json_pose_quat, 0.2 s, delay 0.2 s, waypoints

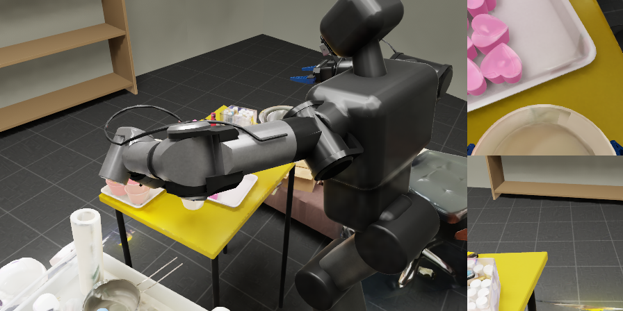R 441 -312 210, 93 26 -26, 26 -96 -3, 101. L 298 311 99, -3 -70 -71, -100 4 0, 73. Camera -439 876 843, 59 -58 -56, -70 -72 0
{"right": {"position": [0.441, -0.312, 0.210], "rotation": [0.093, -0.788, -0.095, -0.601], "gripper": 0.101}, "left": {"position": [0.298, 0.311, 0.099], "rotation": [0.272, 0.642, -0.668, 0.262], "gripper": 0.073}}

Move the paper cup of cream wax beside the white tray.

{"left": {"position": [0.289, 0.316, 0.100], "rotation": [0.274, 0.641, -0.668, 0.260], "gripper": 0.068}}
